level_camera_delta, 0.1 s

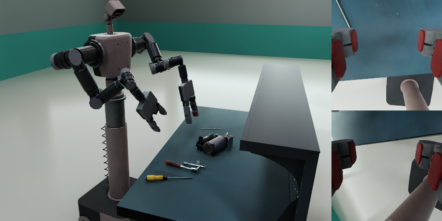R -32 726 1777, 37 74 56, -36 67 -65, 106. L 185 763 1920, 22 98 -3, -47 8 -88, 106. Base. Camera 883, 0 34 94, 100 0 0

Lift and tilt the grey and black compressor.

R500500500500500500500 B509502496
